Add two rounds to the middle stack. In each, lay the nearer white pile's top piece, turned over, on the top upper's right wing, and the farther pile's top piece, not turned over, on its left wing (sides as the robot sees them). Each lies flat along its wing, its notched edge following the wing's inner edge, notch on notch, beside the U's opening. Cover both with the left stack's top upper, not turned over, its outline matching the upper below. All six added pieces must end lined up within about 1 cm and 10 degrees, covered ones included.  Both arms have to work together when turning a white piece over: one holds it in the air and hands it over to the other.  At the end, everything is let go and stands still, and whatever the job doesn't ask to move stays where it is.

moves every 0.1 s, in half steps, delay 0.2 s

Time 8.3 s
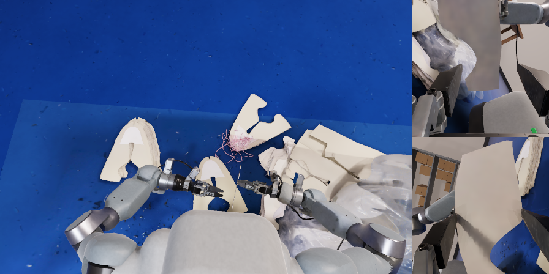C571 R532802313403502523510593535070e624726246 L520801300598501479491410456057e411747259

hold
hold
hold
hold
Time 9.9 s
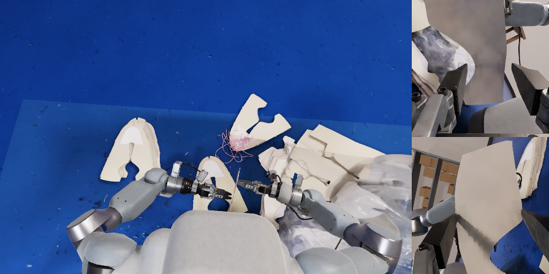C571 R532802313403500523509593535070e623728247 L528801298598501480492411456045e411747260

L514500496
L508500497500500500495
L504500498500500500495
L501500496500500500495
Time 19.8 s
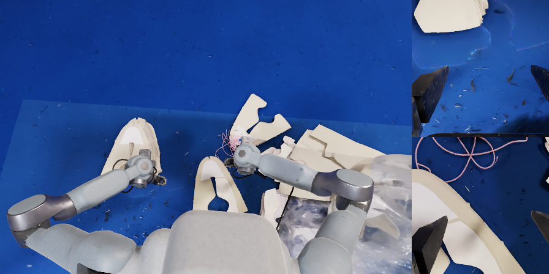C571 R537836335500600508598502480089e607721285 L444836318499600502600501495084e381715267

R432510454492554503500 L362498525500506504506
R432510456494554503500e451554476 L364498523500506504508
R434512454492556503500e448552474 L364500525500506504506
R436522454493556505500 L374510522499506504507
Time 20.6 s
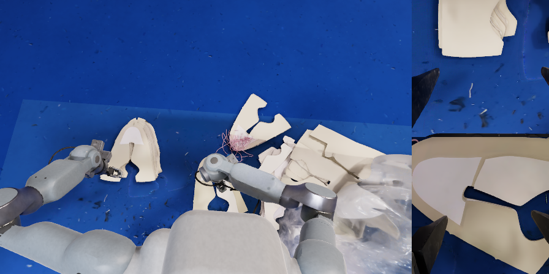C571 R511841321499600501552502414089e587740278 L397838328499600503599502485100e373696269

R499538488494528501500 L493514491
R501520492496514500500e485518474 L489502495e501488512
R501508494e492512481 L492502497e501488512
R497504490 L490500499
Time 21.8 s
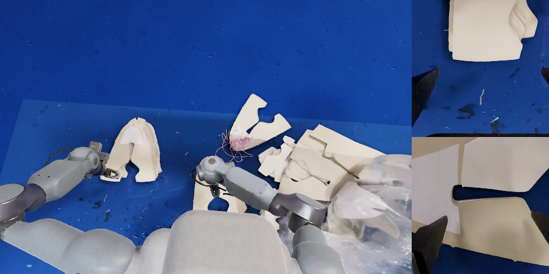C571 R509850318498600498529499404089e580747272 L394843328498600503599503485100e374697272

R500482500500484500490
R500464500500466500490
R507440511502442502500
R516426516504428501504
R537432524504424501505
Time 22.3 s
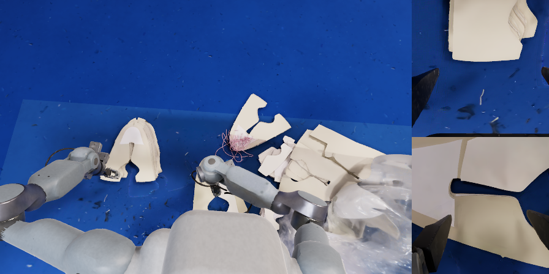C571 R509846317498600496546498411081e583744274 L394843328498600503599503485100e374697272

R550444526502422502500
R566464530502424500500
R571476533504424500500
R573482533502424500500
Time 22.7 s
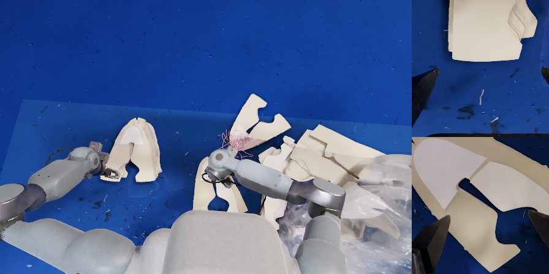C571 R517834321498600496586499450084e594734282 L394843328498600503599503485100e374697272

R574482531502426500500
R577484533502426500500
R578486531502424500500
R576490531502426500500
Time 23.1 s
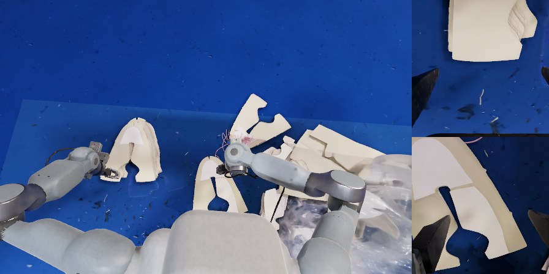C571 R531831327499600497600501504084e604721287 L394843328498600503599503485100e374697272

R578492529502426498500e496316609
R595492533505420493500e479332593
R601494536507420491500
R592500527505424493500
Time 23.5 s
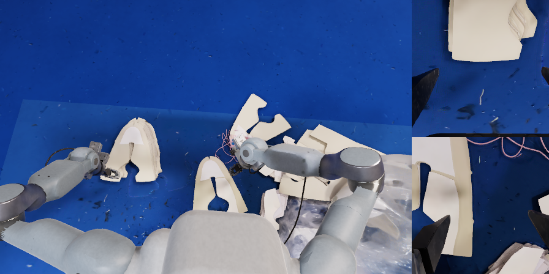C571 R543830331498600498583503556084e608699298 L394843328498600503599503485100e374697272

R577502521503426496500
R575502523504426498500e471434530
R576502525504426498500e469440528
R584502526505426495500
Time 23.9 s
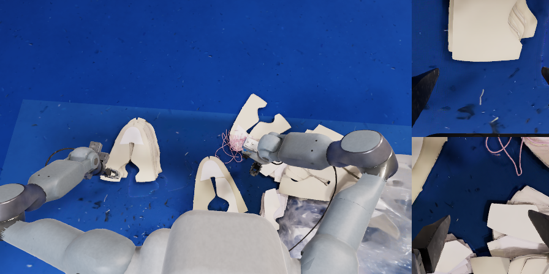C571 R559830337500600502538498592084e606683305 L394843328498600503599503485100e374697272

R582504524505428495500
R575512523503426496500
R571518523503426496500
R557532519503434496500e490522503
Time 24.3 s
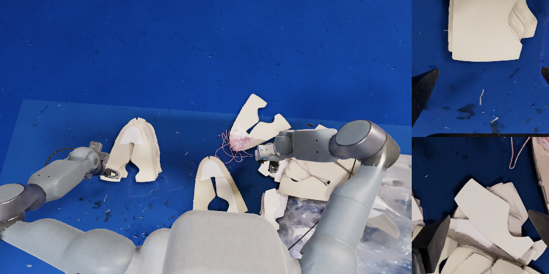C571 R572832342498600506483494598084e601675309 L394843328498600503599503485100e374697272

R540544515504440498500e488538503
R517544504502454500500
R510534501502466498500
R504518500500484498500
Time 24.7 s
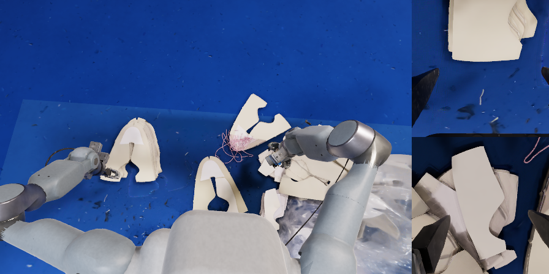C571 R581838346496600508439492579084e598678310 L394843328498600503599503485100e374697272

R506506499
R504500500
hold
hold
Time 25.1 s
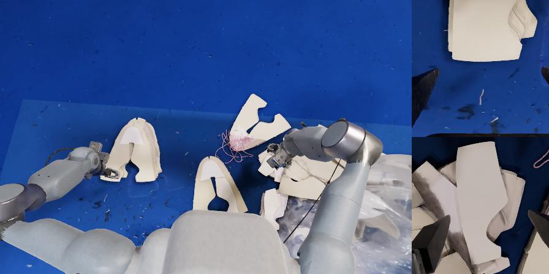C571 R582841346496600508431492572084e595682311 L394843328498600503599503485100e374697272

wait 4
R500522502495498493500
R500540502490498485500
R495544505492498485500
R497530506495498491500
R501524506497500492500e495534495
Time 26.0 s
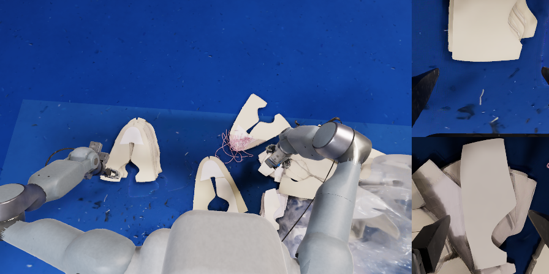C571 R582846346503600503430500571084e591686313 L394843328498600503599503485100e374697272

R503522506497500494500e501532492
R498520502498502496500
R502516504
R497516504498500496500
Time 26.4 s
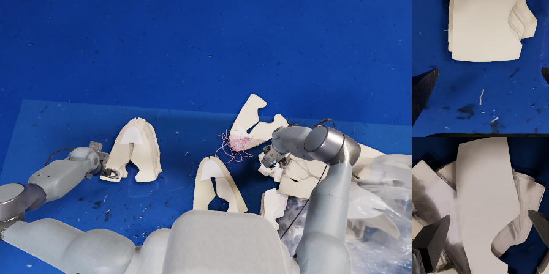C571 R582851346509600499430506571084e587693312 L394843328498600503599503485100e374697272

R500512502
R498512502e509518491
R502512502e515520488
R500510500
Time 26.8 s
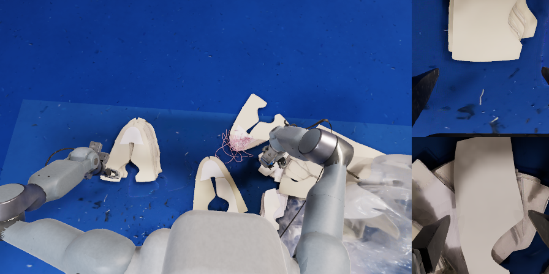C571 R582854346511599498429509570084e585697312 L394843328498600503599503485100e374697272

R500504502502500500495
R502500502502500500495
R502500500500500500490
R502500500500500500490
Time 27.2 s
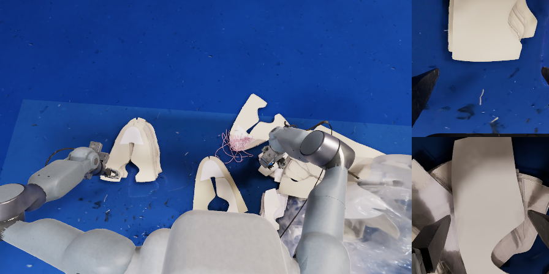C571 R582855346511599498430509571082e587699311 L394843328498600503599503485100e374697272

R502500502500500500490
R502500502500500500490
R502500502500500500490
R502500500500500500495
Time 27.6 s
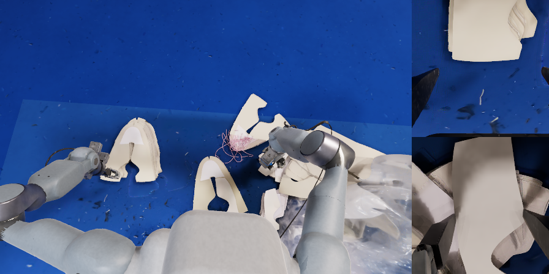C571 R582855346511599498430509570072e587699311 L394843328498600503599503485100e374697272

R502500500500500500495
R500500500500500500495
R500500500500500500505
hold
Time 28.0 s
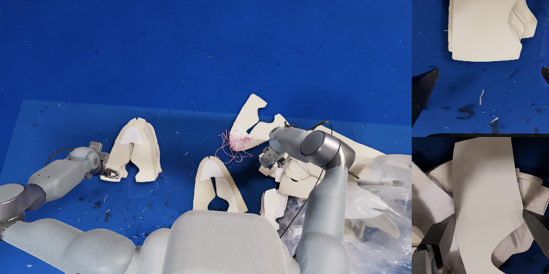C571 R582855346511599498430509571072e587698311 L394843328498600503599503485100e374697272

hold
R498490500
R496478502
R491462509
R486450514
R489466509e516476500
R492488503e514494496
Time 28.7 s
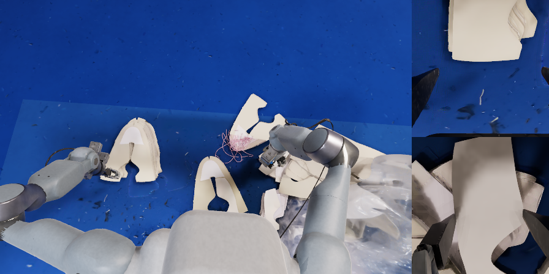C571 R581850347511599498430509570072e588695312 L394843328498600503599503485100e374697272

R496500497
R495502495
hold
hold
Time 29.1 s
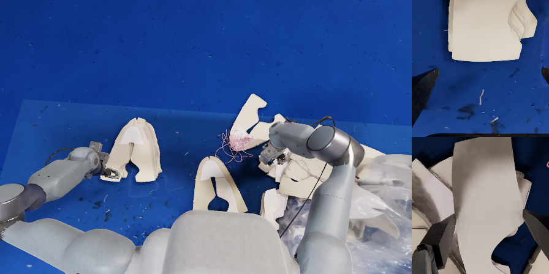C571 R580847348511599499430509571072e590692312 L394843328498600503599503485100e374697272

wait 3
R500480500500514500500
R498460498502528500500
R475440495504542501500
R454434484502552502500
R426458469502556504500
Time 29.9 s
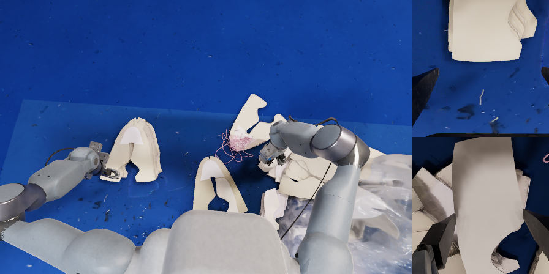C571 R580842347511599498441509580072e593689311 L394843328498600503599503485100e374697272

R415482462502556504500e526510485
R409498453502556504500e522530483
R407504453502558504500
R407504453500556504500
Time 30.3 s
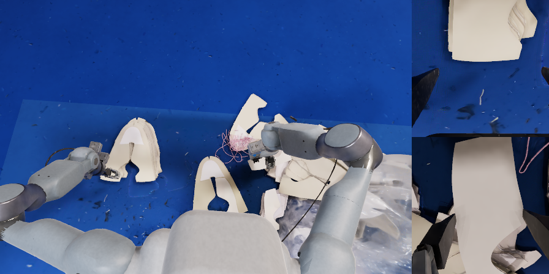C571 R567835342510599496479506598072e598686309 L394843328498600503599503485100e374697272

R410504455502556504500
R412504457502556504500
R416504454502552502500
R422502459504552500500e451500524
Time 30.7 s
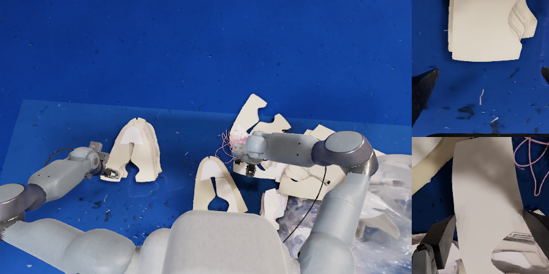C571 R549836333505600494523504597072e599692307 L394843328498600503599503485100e374697272

R424504459502554500500e470524506
R420504460502554500500
R416504456502556502500
R409504453502556502500
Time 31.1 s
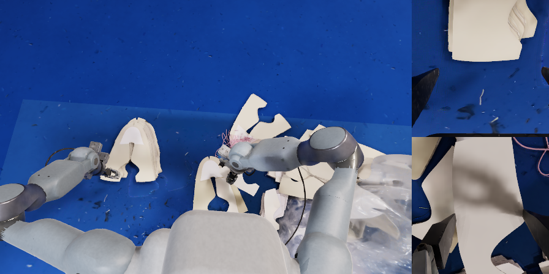C571 R533837325503600495561502579072e591694311 L394843328498600503599503485100e374697272

R409504453502556502500e465548496
R412510455502556504500e463554491
R418514458502554502500
R439536463500552502500
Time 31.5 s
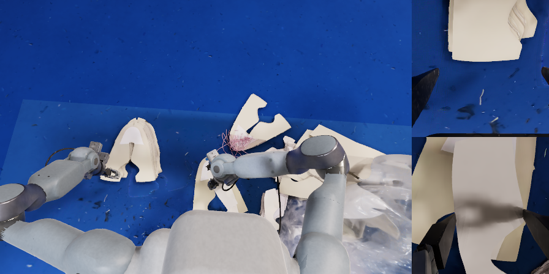C571 R516838316501600497588501547072e586706308 L394843328498600503599503485100e374697272

R453554476500548502500e476586455
R487556490500538498500e490574453
R495546493500528500500
R500524502502516500500
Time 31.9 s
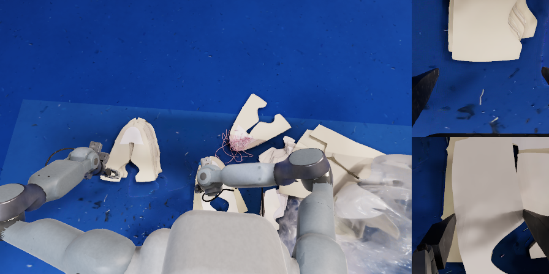C571 R504845310499600498599502514072e581719303 L394843328498600503599503485100e374697272

R500508504
hold
hold
R502500504
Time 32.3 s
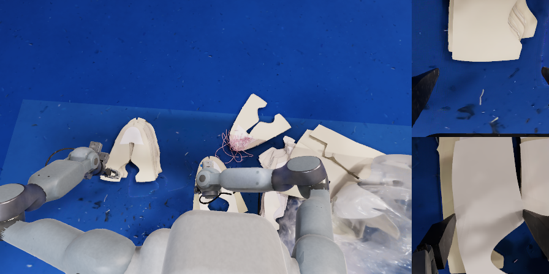C571 R504849309498600498600502504072e580725299 L394843328498600503599503485100e374697272

R502502504
hold
hold
hold
hold
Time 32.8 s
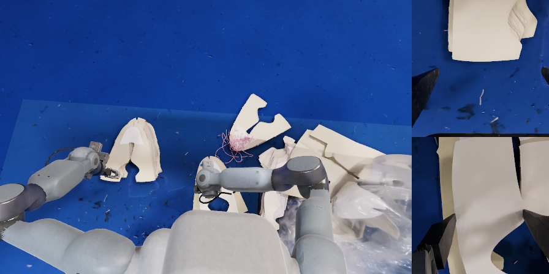C571 R504849310498600499600502504072e580725299 L394843328498600503599503485100e374698272

R500514496498498500507 L498520498
R501526492 L498538498498500498500
R503530492 L495542493
R503526490e497526478 L489534495
R501518494e499524478 L489524495
R501514492 L493522495e511502521
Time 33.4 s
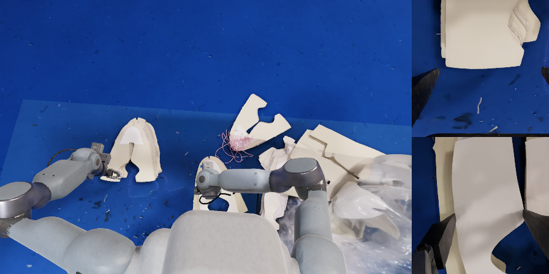C571 R504854309498600498600502505072e579727298 L395849328499600503599501485100e376701274

R504510500 L496520497e511498525
R502508502 L494516499
R500508500 L494514501
R500506498e502514486 L496510500
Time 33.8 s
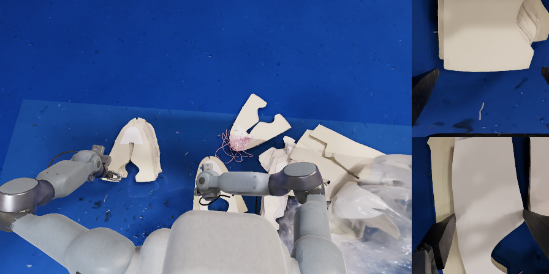C571 R504856309499600498600502504072e578730295 L394853327499600502599501485100e378702277

Re506514483 L498510498
R501502496 L498512496
R504500500498500500514 L498510496500500500495e508498515
R504500501498500500507 L498506496500500500495e506496513
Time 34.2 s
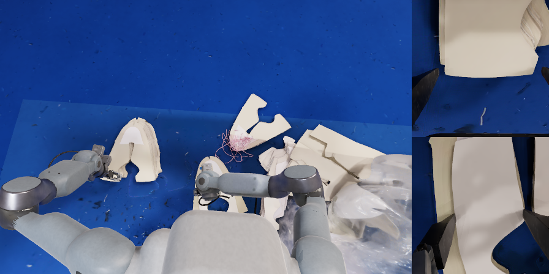C571 R503857308498600498600502505072e579731293 L394855328499600503599501485100e379703279

R504500501 L496500500498500502494
L498500502500500502494
L500500502500500500494
L500500500500500500494
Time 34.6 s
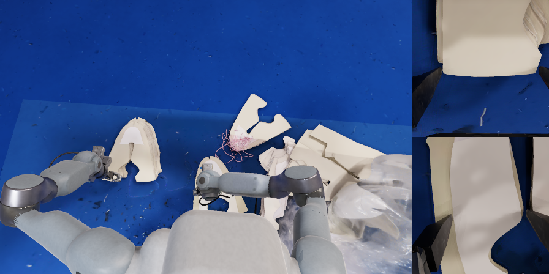C571 R504857308498600497600502505080e579732293 L394856327499600502599502485095e380703280

L498500498500500500494
L498500500500500500494
L498500500500500500495
L498500500500500500495
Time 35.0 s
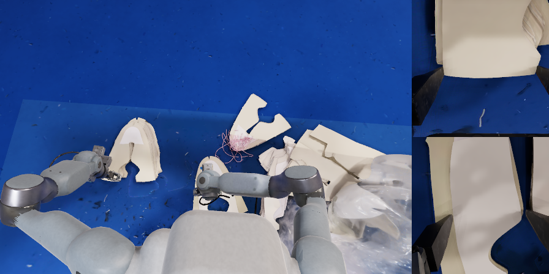C571 R504857308498600497600502505079e579732293 L394856327499600502599501485091e380703280

L498500500500500500507
hold
hold
hold
R500474500 L500490500500500500490
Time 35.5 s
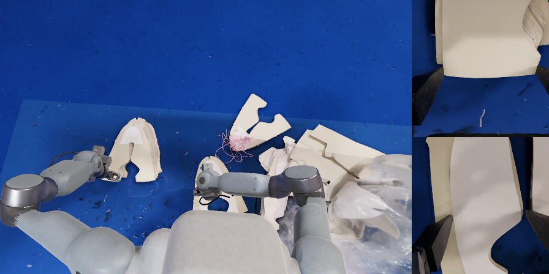C571 R504857308498600497600502505079e580731293 L394856327499600502599501485091e380703280

R500448500 L500482500
R512416500 L536462485500498500490
R528400495502498500500e568474494 L575446472500496500490
R565428490e587478473 L620462461501496494490
R586464479 L637486455501496494490
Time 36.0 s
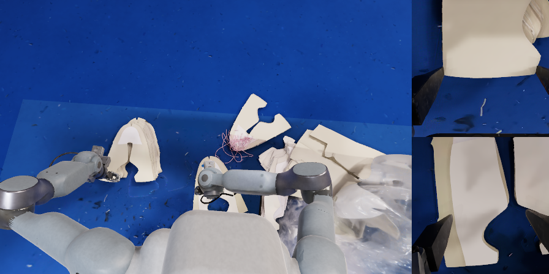C571 R507845308499600497600501504079e586727294 L395851325496600502599504487090e378700278

R612488474 L638498442500496496490
R612494476 L638500440500496496490
R612496478502498500500e587470441 L636498445
R612498476e582472433 L634498443498498496490
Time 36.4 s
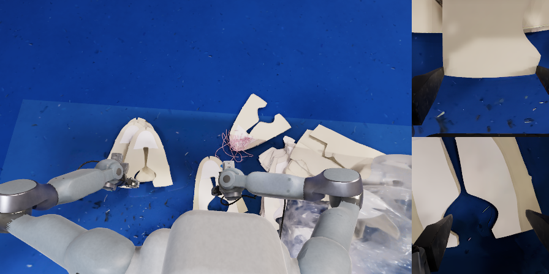C571 R526838305499600498600501504079e605721287 L419848316497600503600503492090e377701277

R609500472 L634498443498496496490
R610500474500498500500 L632498445500494496490
R614500476 L630498443
R616498475 L630498441500496498490
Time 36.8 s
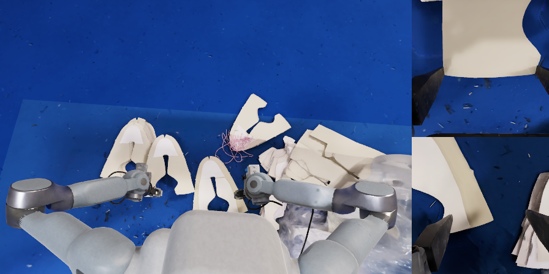C571 R550838302499600499600501505079e622713275 L444848306497600503600503495090e383709280

R604504479e545466438 L630498441498494498490e552574498
R595512482e533476445 L632498441498496496490e557578489
R555530485 L628498444500494496490
R531542492 L626498444500494496490
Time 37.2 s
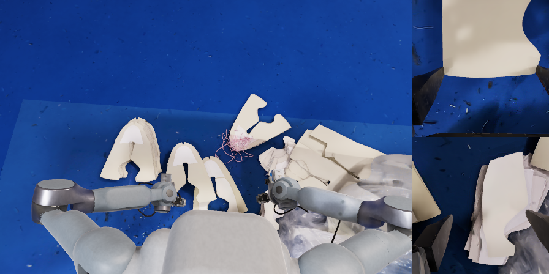C571 R572838298499600499600501507079e632705264 L468848296497600503600503499090e393722282

R507530495 L616498447500496498490
R505514495 L603500453500496498490
R500504498 L570512467e554546481
R498502496 L541526477498498500490e538534479
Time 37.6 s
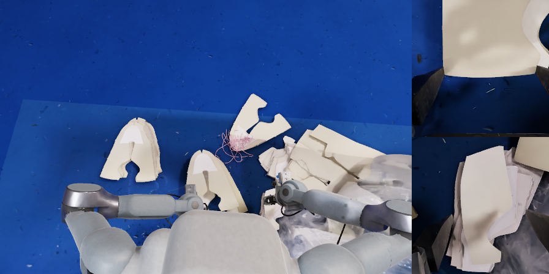C571 R578843297499600499600501506079e633705261 L493847286498600504600502503090e407735282

R498502496 L515520488
R498502498 L506506497
R500502498
hold
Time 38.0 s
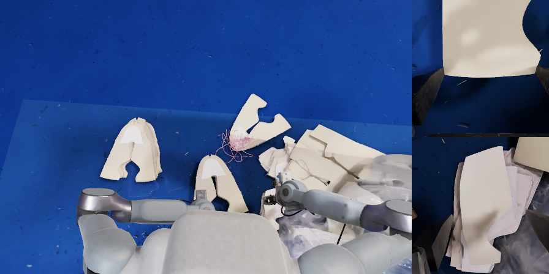C571 R578843297499600499600501506079e633705261 L500850282498600503600501504090e414741279

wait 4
R500518498 L500512498
R500532496 L500522498
R501534494 L500524498
R503526496 L500520498
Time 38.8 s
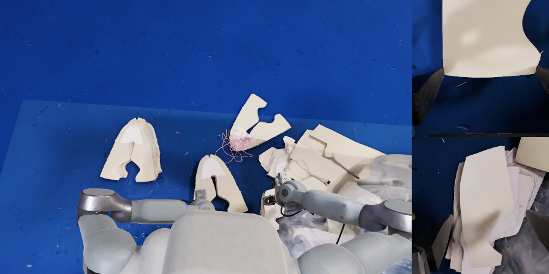C571 R577846297499600499600501506079e632706262 L500852282498600503600501504090e414741279

R502522500 L500516498
R500518498 L500514498
R500516498 L502512498
R500510498 L502508498498500498490
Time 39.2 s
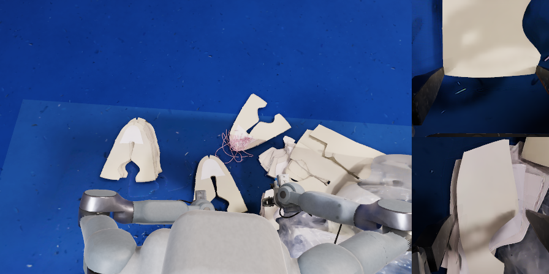C571 R578851296499600499600501506079e631709263 L500855282498600503600502505090e416742279

R500510500 L502508498
R500512502 L500512498
R500512500 L498512498
R500508500 L502506498
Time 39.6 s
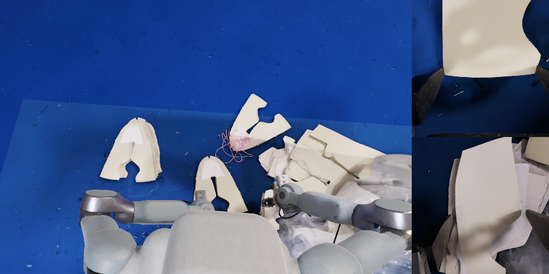C571 R578853296499600499600501506079e630710263 L500857282499600502600501505090e416742278

hold
hold
hold
hold
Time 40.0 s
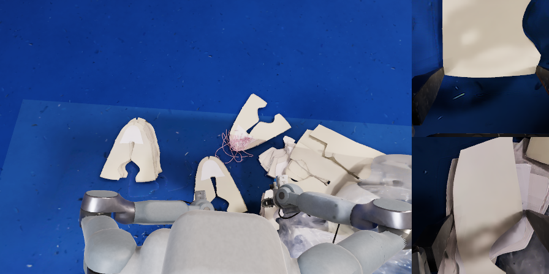C571 R578854296499600499600501506079e629711264 L500858282499600502600501505090e416743278

R498500500500502500495 L502500500500500500514
R500500500500502500495 L500500500500500500510
R500500500500500500495 L500500500500500500506
R500498500500500500495
R500498502500500500495
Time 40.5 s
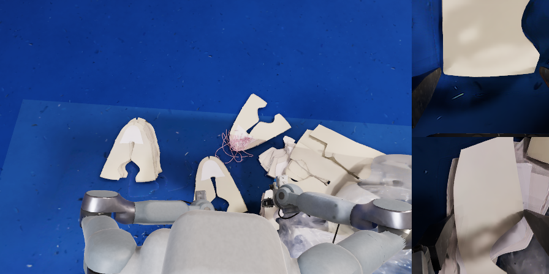C571 R578855296499600499600501506075e629711264 L501858282499600502600501505098e416743278

R500500502500500500495
R500500500500500500495
R500500500500500500495
R500500502500500500495
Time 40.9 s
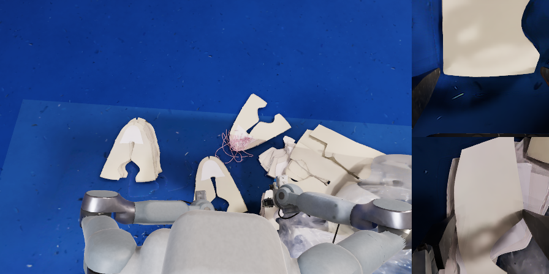C571 R578855296499600499600501506072e629711264 L501858282499600502600501505098e416743278

R500496500500500500509 L500494500
R500492500 L500488500
R500484500 L500476500
R500478502 L500468502
